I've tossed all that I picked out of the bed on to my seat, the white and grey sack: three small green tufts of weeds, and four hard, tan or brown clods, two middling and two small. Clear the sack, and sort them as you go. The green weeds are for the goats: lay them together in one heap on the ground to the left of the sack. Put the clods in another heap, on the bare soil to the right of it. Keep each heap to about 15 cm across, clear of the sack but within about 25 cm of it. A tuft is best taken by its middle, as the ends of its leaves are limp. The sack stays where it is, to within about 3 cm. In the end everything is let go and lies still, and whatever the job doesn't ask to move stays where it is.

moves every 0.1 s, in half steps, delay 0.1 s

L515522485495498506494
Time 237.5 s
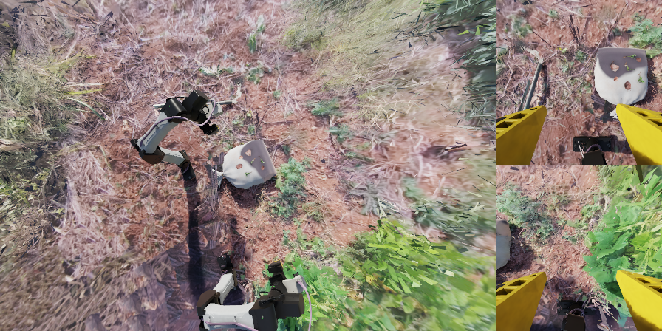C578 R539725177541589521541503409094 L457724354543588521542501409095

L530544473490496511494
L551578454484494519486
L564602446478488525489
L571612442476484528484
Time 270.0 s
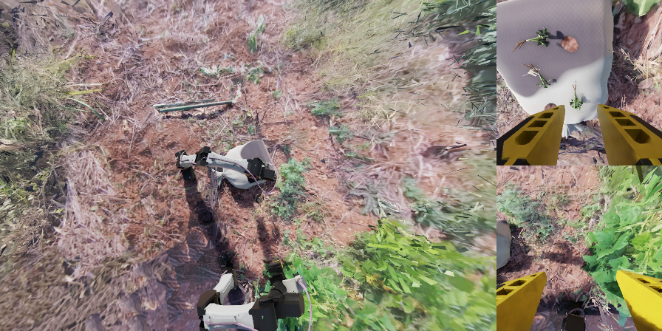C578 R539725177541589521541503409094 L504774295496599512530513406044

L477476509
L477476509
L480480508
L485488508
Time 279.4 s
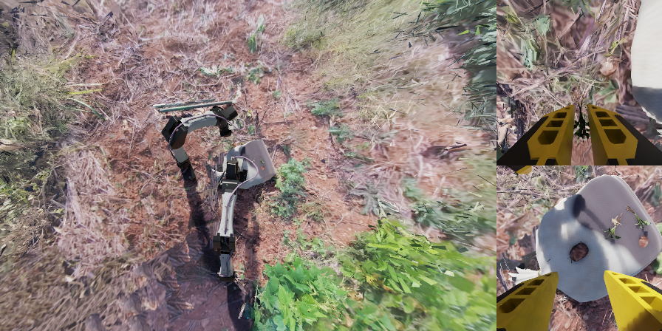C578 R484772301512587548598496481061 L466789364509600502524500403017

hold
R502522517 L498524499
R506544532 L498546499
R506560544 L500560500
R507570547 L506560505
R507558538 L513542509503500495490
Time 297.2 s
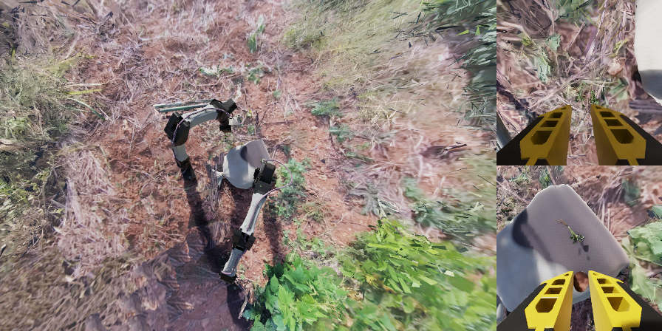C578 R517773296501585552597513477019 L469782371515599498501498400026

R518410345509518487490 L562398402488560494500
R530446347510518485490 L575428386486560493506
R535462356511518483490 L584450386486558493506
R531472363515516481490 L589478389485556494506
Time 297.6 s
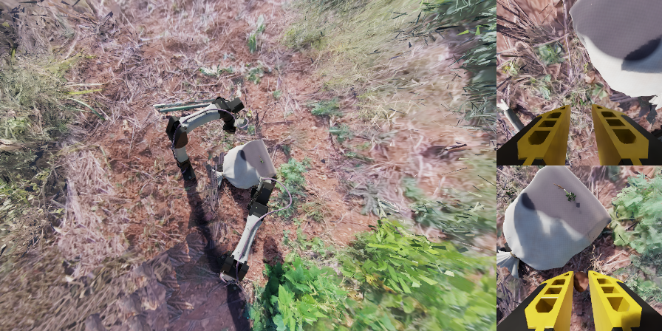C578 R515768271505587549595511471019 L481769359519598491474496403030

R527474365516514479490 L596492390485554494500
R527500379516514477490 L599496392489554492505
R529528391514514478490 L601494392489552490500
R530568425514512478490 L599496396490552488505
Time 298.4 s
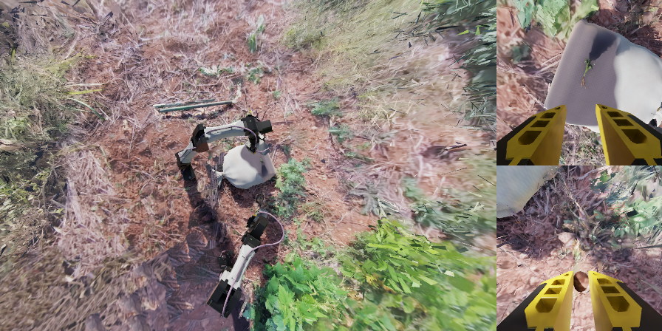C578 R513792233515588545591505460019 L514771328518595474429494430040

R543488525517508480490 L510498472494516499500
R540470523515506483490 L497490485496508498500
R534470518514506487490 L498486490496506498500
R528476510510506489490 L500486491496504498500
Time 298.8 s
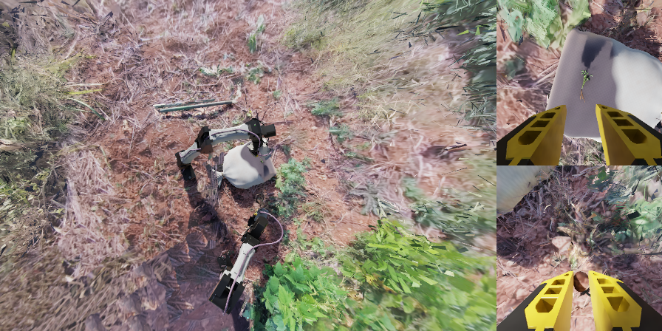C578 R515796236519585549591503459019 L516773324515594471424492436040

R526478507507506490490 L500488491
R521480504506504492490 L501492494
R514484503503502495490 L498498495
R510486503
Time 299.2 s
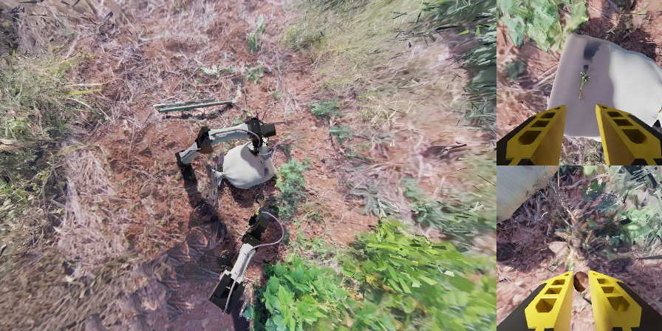C578 R517795236523584550590501457019 L516771324516594469423492437040

R504488505
R503490504
R503492504
R503494504
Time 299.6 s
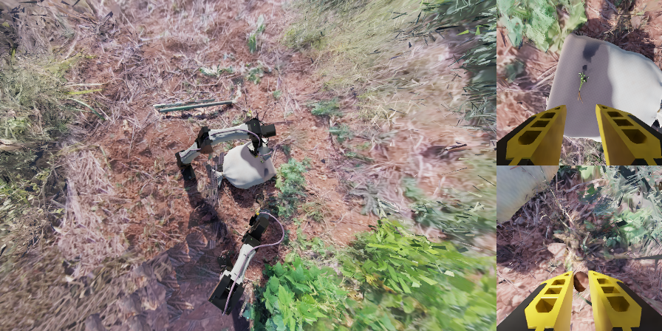C578 R518794236524583550590500457019 L516771323515594469423492437040

R501496503
hold
hold
hold
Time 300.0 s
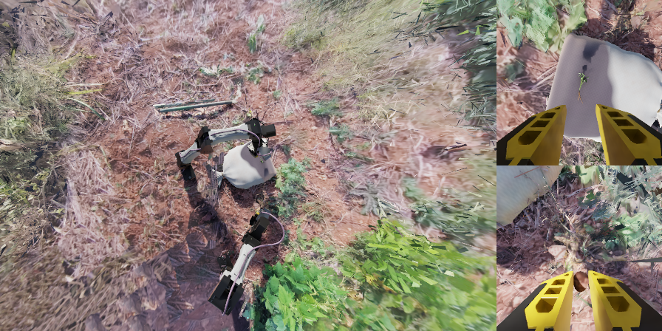C578 R519793237524582551590500457019 L516771323515594469423492437040

hold
hold
hold
hold
hold
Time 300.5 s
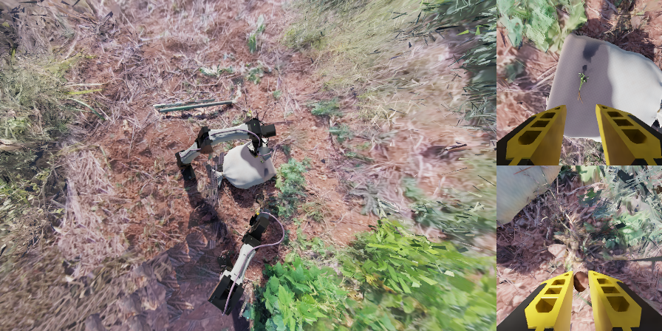C578 R518793236524583551590500457019 L516771323515594469423492437040

hold
R500522500 L507524490
R500546500 L514548478
R500564500 L516564470
R497580496 L519564467
R495570493 L520550479
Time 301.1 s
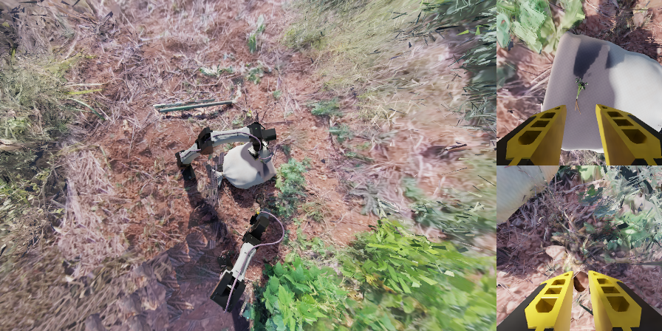C578 R519799237524583550590500457019 L517778319514594468422491438040

R498552499 L519542490503496495500
R500536500 L512538499
R498534499 L507534504
R497530494 L506522505
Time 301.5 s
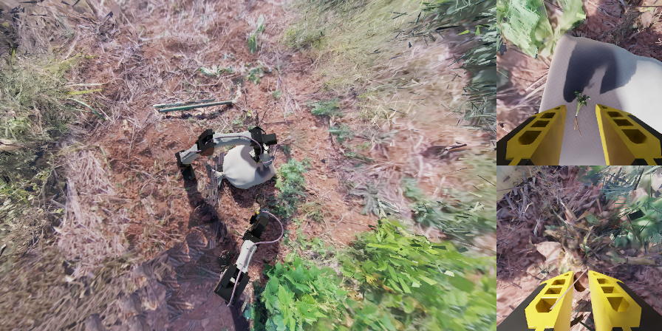C578 R519803237524583551590500457019 L519783317516594469422492438040

R493528492 L503514504
R494524490 L501512503
R492524489 L498512504
R490526488 L496512503
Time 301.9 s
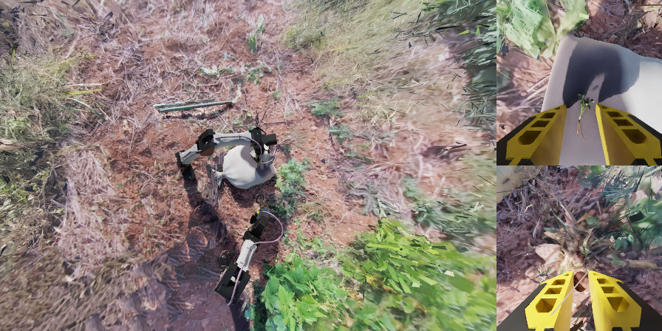C578 R519803238525582552590500457019 L520784317517593469422494438040

R491526486 L496512503
R492524489 L496510503
R497512494 L498506504
L498506504
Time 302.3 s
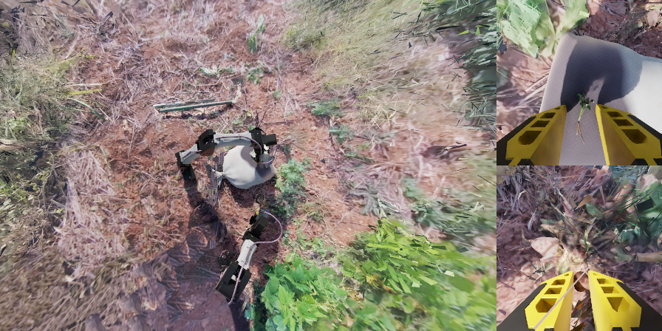C578 R518807236524583550590500457019 L519785317517594469423493437040

L499504502
hold
hold
hold
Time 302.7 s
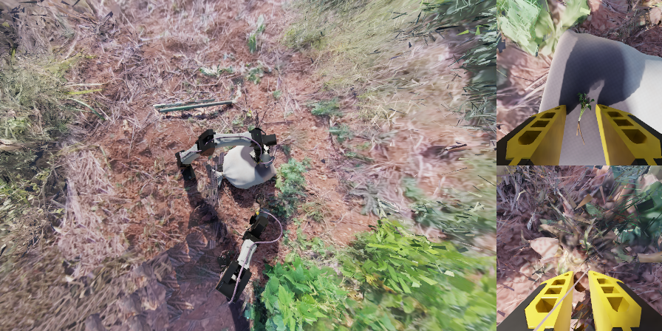C578 R518806236524583551590500457019 L519785317516594470423493437040

R498500499500500500516 L500500500500502500460
R498500499500500500516 L500500500500502500460
R498500499500502500514 L500500500499502502482
L498500499499500502484
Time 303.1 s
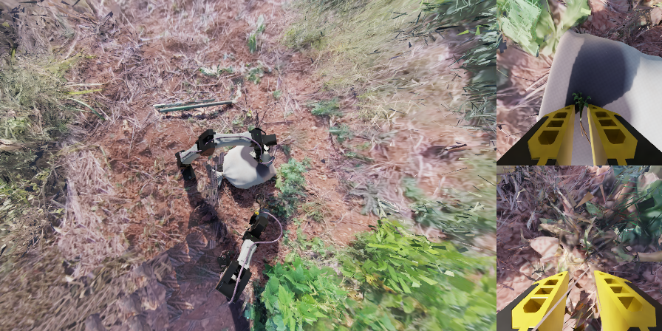C578 R518807236524583551590500457033 L520785317517594470423494437017

L498500499499500502484
L500500500499500502484
R500468500 L495470509500490500490
R500438500 L492438516500480500490
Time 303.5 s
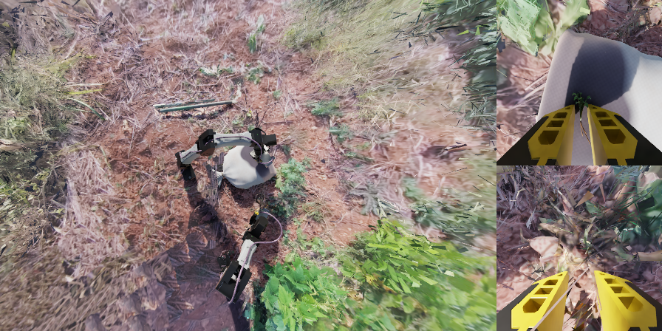C578 R518807236524583550590500457034 L519785317516594470423493437017

R495390502502500501513 L473402543501466498490
R490356506503500499513 L459370566503454495490
R476344503499500502537 L428380595505446491490
R455356492493500505531 L402406618506442492490
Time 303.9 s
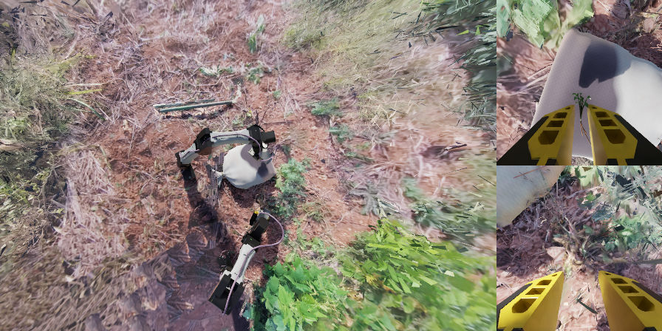C578 R519789238527580554590499457053 L516776321518594472432491427017

R446392483488500510534 L385450625505442496490
R449422476486502511518 L393480627507442495490
R466462474484504510510 L401494625508444493490
R478486477486504509500 L404490624510446489490
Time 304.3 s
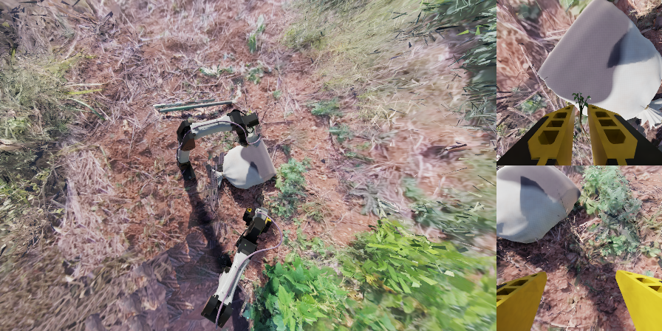C578 R513770239526579555591500458093 L496770340523595479457491410017

R489494483491504504500 L406484625511446488490
R491492491496502503500 L406482625514448487490
R495486497 L405498622513448489490
R496484500 L402514618512448490490
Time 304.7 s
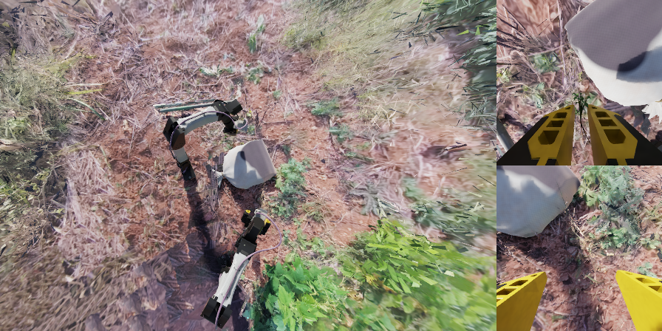C578 R512771236524583551590500457093 L479771359528595489484493402017

R496484503 L414550604512450490490
R498484504 L430574592514450491490
R500490504 L461580566514458491490
L487572552517462489490
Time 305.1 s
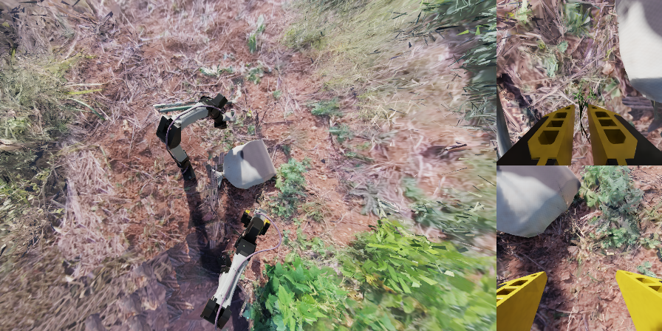C578 R511769236524582551590500457093 L461784373528596497514492401017

L507538542517474489490
L511516535514482489490
L511496531514490491490
L506496523510492494490
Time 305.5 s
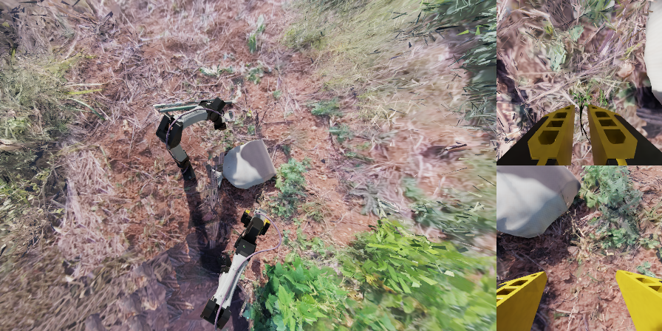C578 R511769236524582551590500457093 L462789377531595504522497402017

L501498516506494497490
L498498512506494497490
L498500508
L497498505
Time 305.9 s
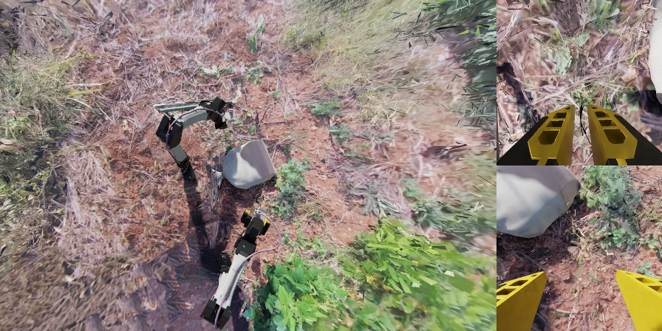C578 R511769236524582551590500457093 L463790378532595506523498403017

L498494504
L500492504
L499492502
L497492501
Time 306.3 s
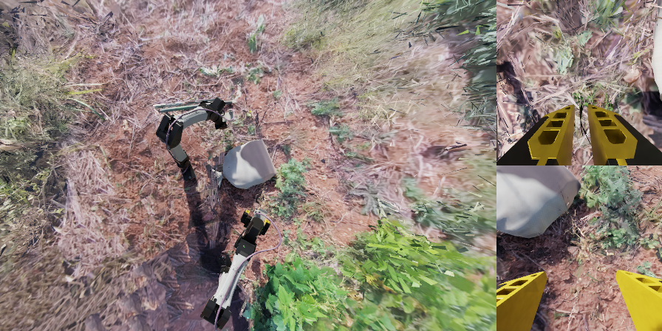C578 R511769236524582551590500457093 L463790378532594507524499403017

L500492500
L500496500
hold
hold
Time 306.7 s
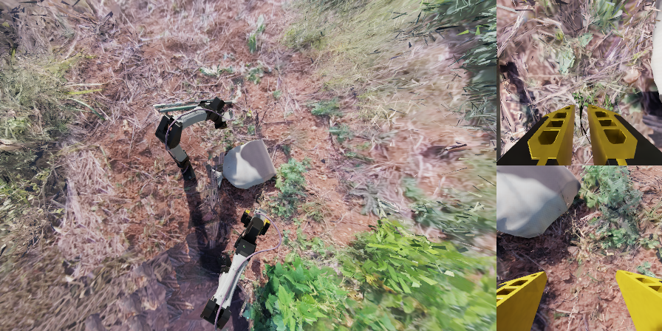C578 R511769236524582551590500457093 L463789378533594508524500403017

hold
L499524497
L501546498
L501562498
L504566502
L506560505
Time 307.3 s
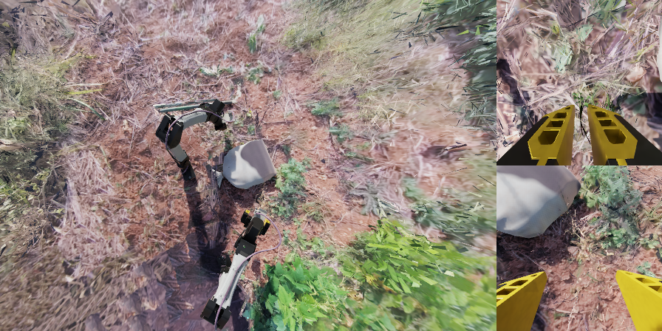C578 R511769236524582551590500457093 L462794378533594508524500403017

L506552505
L508540506
L506534505
L504528502
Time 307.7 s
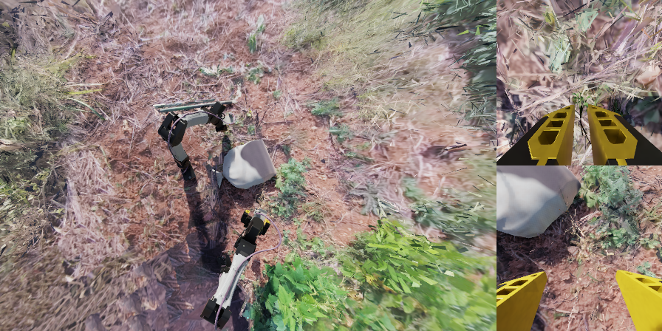C578 R511769236524582551590500457093 L462800378534594509524500403017

L503524499
L501520498
L499520497
L500520496495502504490
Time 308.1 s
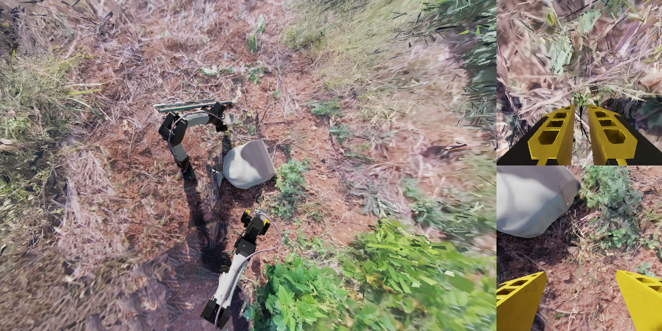C578 R511769236524582551590500457093 L463800379534594509524501403017

L498520495495502504490
L499518497
L500508500
hold
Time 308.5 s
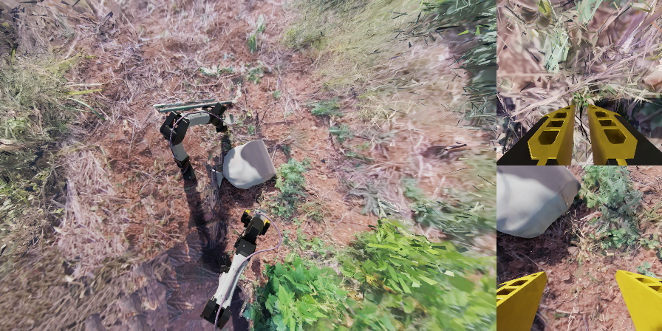C578 R511769236525582551590500457093 L462803378532594507524499403017

L504498502
L504496502
L503496504
L503496504
L503496504
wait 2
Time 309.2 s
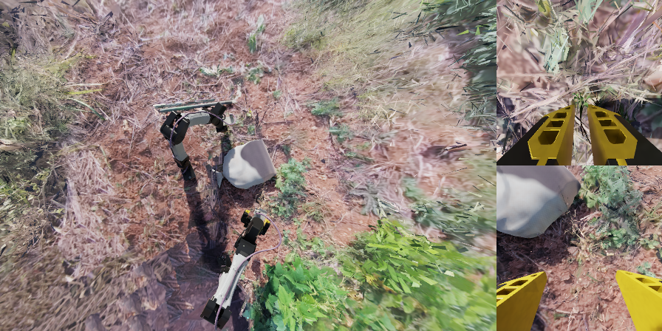C578 R511769236524582551590500457093 L462803378532594507524499403017

hold
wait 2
L498502499500500500516
L498502499500500500516
L499502497500500500514
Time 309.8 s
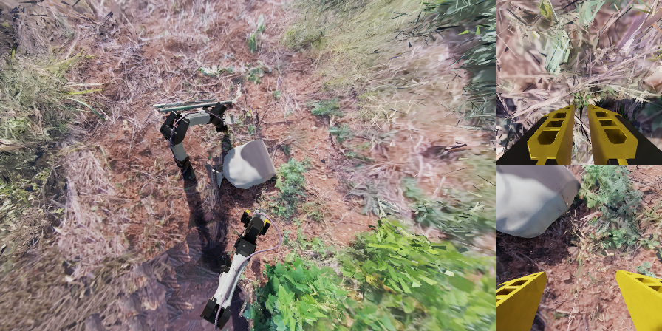C578 R511769236524582551590500457093 L463803378533594507524499403031

hold
hold
hold
L498474499
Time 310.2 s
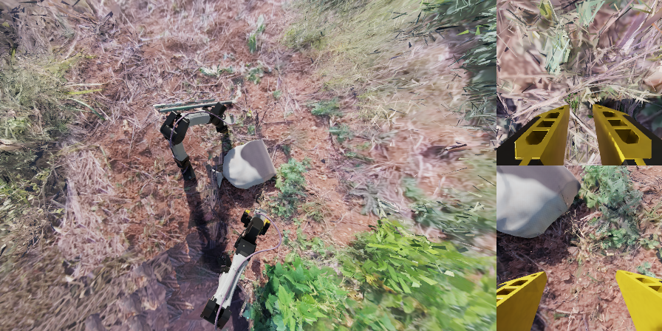C578 R511769236524582551590500457093 L463803378533594507524499403031

L496448498
L494404495500498500510
L492364494502500496510
L483344485502500496540
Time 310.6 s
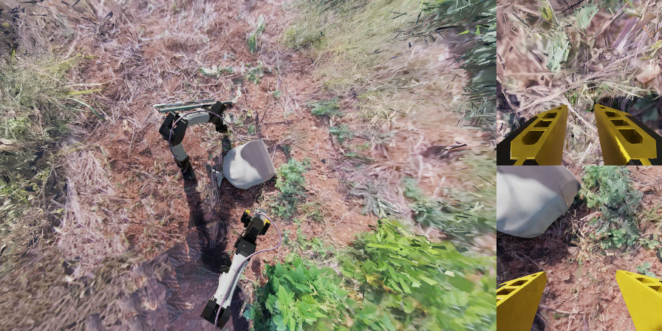C578 R511769236525582551590500457093 L462794378532594507524499403041

L473348470500500500535
L463382458495500502537
L460410455491500504519
L468450463490500506510
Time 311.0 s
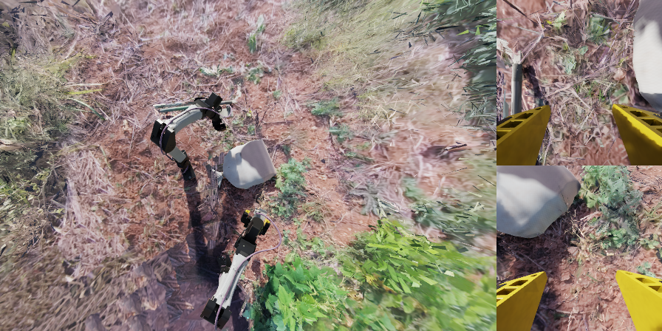C578 R511769236525582551590500457093 L460773376534593510524502403093

L479472476494500503500
L488484485
L493484492
L496484495
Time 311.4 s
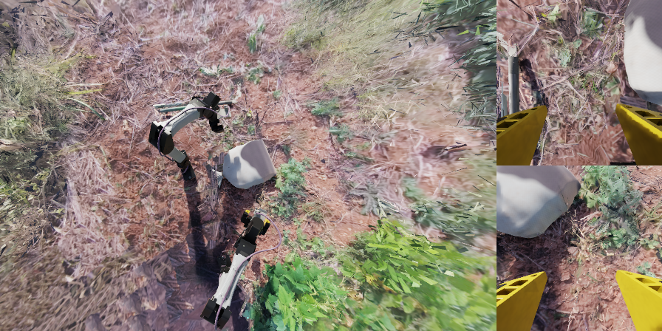C578 R511769236525582551590500457093 L458771374532595507524499403094

L497484496
L499484497
L500488500
L500494500
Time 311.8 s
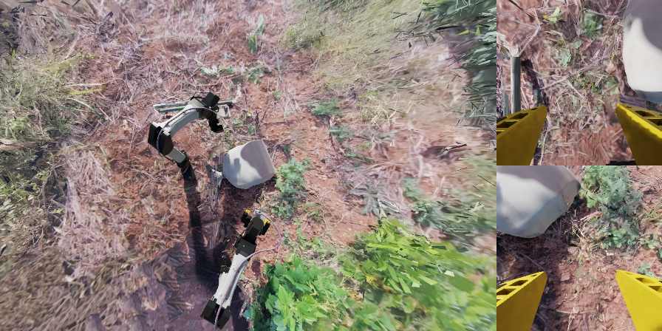C578 R511769236525582551590500457093 L458770373532594508524500403094

hold
hold
L504498500
hold
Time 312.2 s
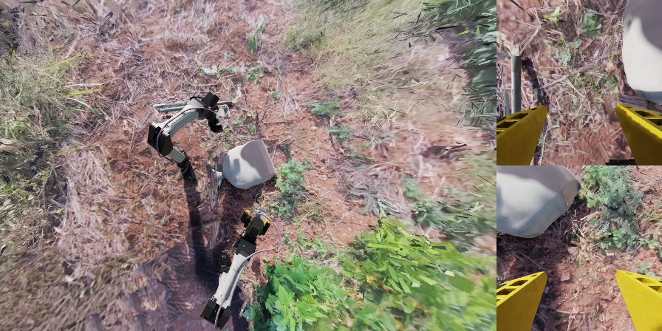C578 R511769237525582551590500457093 L457769373532594508524500403094

hold
hold
hold
hold
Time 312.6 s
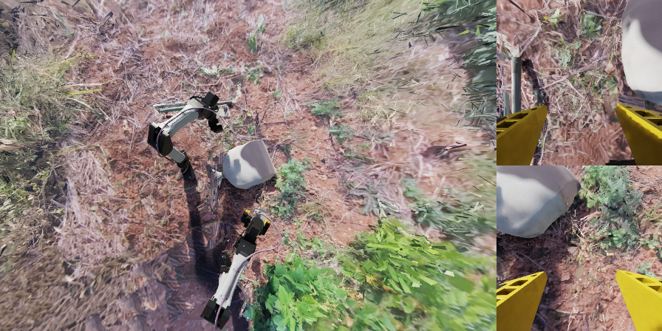C578 R511769237525582551590500457093 L458769373533594507524499403094

hold
hold
hold
hold
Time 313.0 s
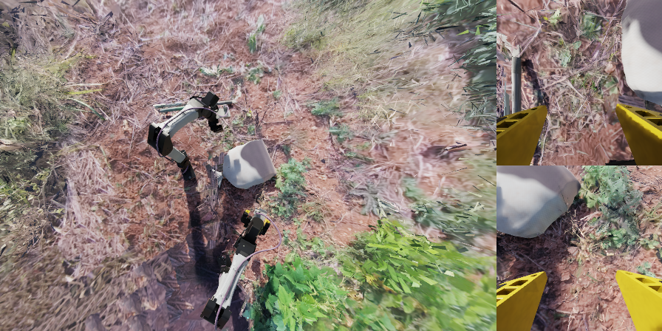C578 R511769237525582551590500457093 L458769373533594508524499403094

hold
hold
hold
hold
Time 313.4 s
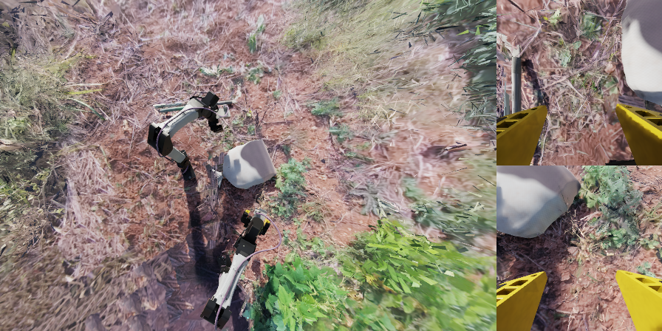C578 R511769237525582551590500457093 L458769373533594508524499403094

done
